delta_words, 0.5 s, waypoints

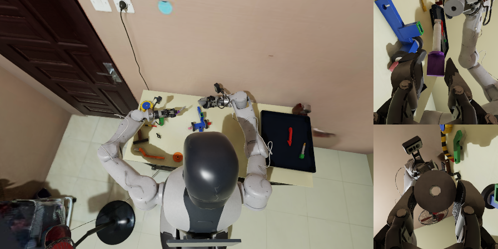R 97 1031 534, -94 32 14, 30 94 -16, 52. L -86 1055 472, 97 15 20, 20 -96 -21, 24. Camera 1227, -1 94 34, 100 1 0

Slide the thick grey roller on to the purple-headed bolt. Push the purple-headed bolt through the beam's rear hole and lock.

R left 51 down 24 away 15 tipnear 3 ccw 3 tipleft 8 close 41 L right 0 tipaway 0 close 24
